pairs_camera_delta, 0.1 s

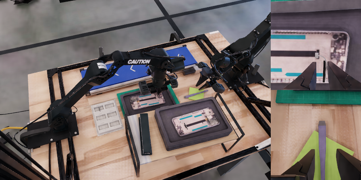R 319 -16 1041, -56 63 54, -31 -77 56, 22. L 107 19 1030, 1 60 80, 97 -19 14, 10. Camera 894, 0 -60 -80

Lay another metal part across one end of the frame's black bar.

R: position x=+0 y=+0 z=+0 grip=+1 | L: position x=-1 y=+6 z=+9 rotation rx=+0.0 ry=+0.2 rz=+0.4 grip=-10
